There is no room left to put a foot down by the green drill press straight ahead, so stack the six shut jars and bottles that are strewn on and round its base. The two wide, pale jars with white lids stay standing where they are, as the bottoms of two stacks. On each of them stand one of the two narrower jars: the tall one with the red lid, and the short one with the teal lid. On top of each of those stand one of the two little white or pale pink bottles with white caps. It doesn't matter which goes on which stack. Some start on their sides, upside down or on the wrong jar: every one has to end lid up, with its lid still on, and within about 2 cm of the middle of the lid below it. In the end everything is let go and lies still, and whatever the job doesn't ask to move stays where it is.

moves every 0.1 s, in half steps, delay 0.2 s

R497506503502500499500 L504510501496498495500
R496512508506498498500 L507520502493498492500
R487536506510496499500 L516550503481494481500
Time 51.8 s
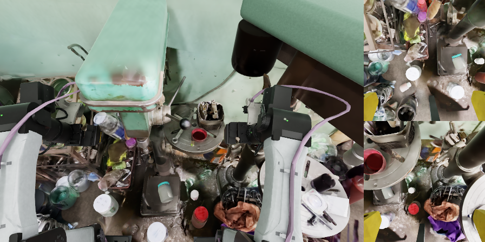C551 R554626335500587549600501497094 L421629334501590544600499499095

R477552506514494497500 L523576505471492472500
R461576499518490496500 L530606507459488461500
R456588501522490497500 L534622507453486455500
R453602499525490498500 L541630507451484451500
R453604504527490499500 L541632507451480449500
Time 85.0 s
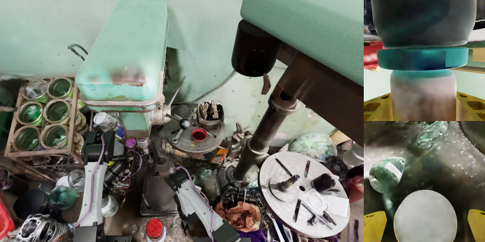C551 R526784339532564570592496461074 L397728319432536436569500427057

R498500501500500500460
R498500501500500500460
R498500501500500500460
hold
R498492501 L507496502
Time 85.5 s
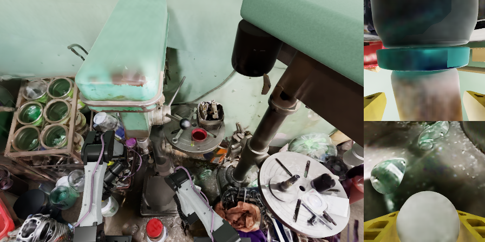C551 R526784339532564570592496461047 L397728319433536435569499428078

R498484501 L512490504497498499500
R497460499499500503490 L528480514493498498500
R494436496 L544470523493496498500
R477404483491506522490 L571464541495492498500
R449376488492512543490 L594460552496488495500
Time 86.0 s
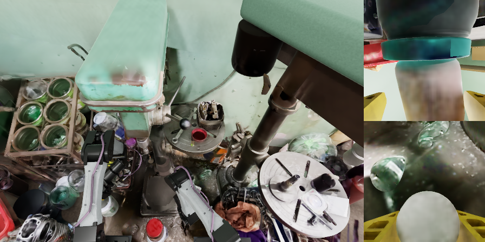C551 R527784337531566568593495463046 L398726321433535435569498428078

R425372492488520570490 L609466538508468474506
R413386492485524586490 L613468516518446454506
R420410483475526591490 L615460483521432438500
R436426469466524590490 L617452484531426430500
R453432463458526587490 L622448481538426427500
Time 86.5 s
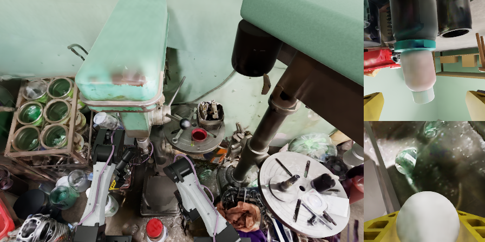C551 R519764330512582555589515457046 L414723330446546430577494437083

R455432461456524587490 L631460480542428426500
R446422460454524588490 L637468473541428424500
R437410460453524589490 L640472477543430424500
R427394455448526588490 L640470483546428425500
R422382451446526587490 L640464489548428424500
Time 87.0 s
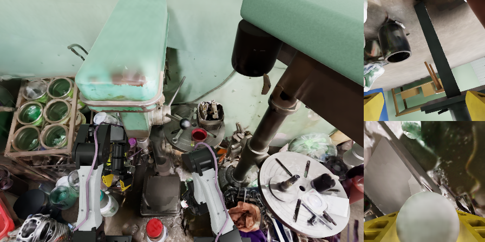C551 R515753322477592532564539434046 L433712320501567426591468472083

R419372444440524584490 L638460494548430424500
R419366437436522584490 L637456499547430422500
R421362432432518583490 L631450499546432420500
R421358426427516583490 L624444497544432419500
R420358418428508578490 L604444500538442427500
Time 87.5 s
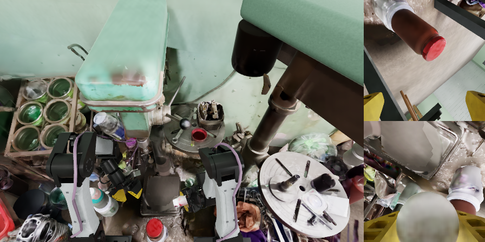C551 R505733316442580514532538413046 L455704307555566448577436501083

R419360407427502576490 L588446503534450433500
R427378407432496566490 L563458512529464450500
R435392410440490559490 L544466510523476462500
R450414429454490546490 L531474521521486474500
R461428450466490537490 L521480524519492481500
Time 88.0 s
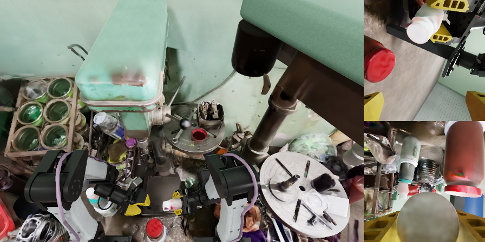C551 R495715305419558494516514402046 L469698298585546476550415515083

R472440467479492531490 L517482524518494485500
R478448478486494528490 L514484521517496488500
R480450484490494527490 L513484519517496488500
R480452486492494526490 L515486518517496488500
R480452486492494526490 L512488515514498491500
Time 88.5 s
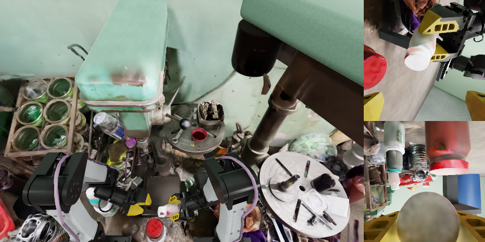C551 R491711299415550486517501401046 L470696298588542480546412515083

R480452486494494525490 L508492512510498492500
R482456485493494523490 L503496508505498496500
R487466486494494519490 L501498504
R490476489493496515490
R493484492493496511490
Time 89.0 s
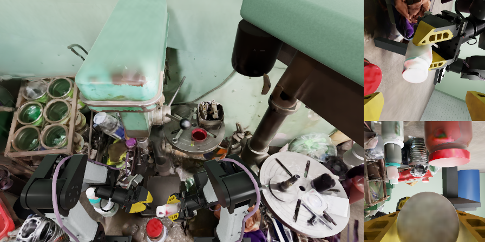C551 R490708298412546485518502402046 L472695301591539484541409509083

R495488493496498508490
R499492496
hold
hold
hold
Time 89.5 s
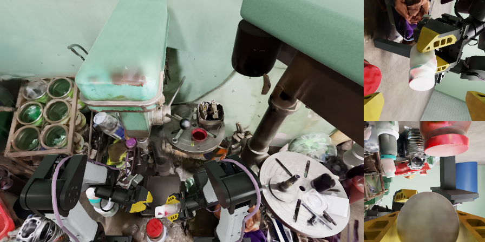C551 R489705297410540482519500402046 L472695301591539485541409509083

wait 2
L506506506504500501500
L513510512509496501500
L529514515511496500500
L543516519514494497500
L552514520513494495500
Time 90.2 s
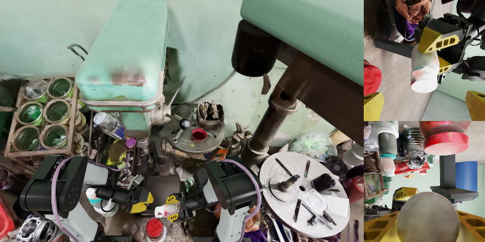C551 R489705297410540482519500402046 L473696300590540485542410509083

L555512523511492494500
L557508529511492494500
L557504531512492492500
L554506528511492494500
L548510523507492495500
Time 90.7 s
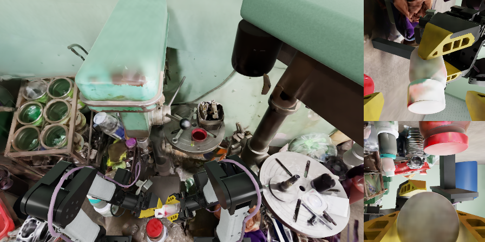C551 R489705297410540482519500402046 L482700296590541484542410507083

L541514522506492498500
L535514522506492500500
L524512519504492501500
L516510516505494502500
L510508518507494502500
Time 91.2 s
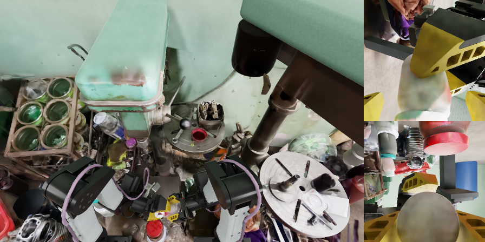C551 R489705297410540482519500402046 L490702294590539482541409510083

L506508517507494502500
L503508516507494502500
L503508514507496502500
L503506514507496502460
L503506514507496502460
